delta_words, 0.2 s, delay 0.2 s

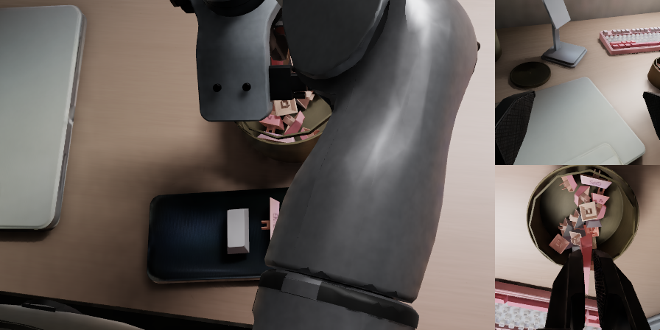R -124 612 304, 1 100 0, -100 1 8, 7. L -459 518 231, 51 26 82, 86 -3 -52, 82. Camera 708, -22 92 32, 97 23 0

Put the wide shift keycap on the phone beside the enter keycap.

R right 3 down 2 near 21 ccw 1 tipleft 1 close 7 L right 0 tipaway 0
